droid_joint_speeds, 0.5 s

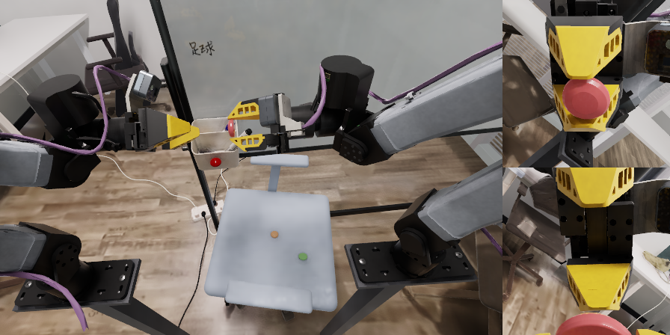R joints 38 75 22 51 -52 -45, 176 -9 1138, 1 100 -2, 73 1 69, 30. L joints -22 66 17 47 68 -45, 178 73 1142, 1 -100 -1, -69 -1 72, 68. Camera -166 -35 1418, 66 1 -75, -5 -100 -6

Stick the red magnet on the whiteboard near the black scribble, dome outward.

[0.00, 0.01, 0.00, -0.02, -0.01, 0.00, 0.76, -0.01, -0.01, 0.00, 0.00, -0.01, 0.00, 0.28]
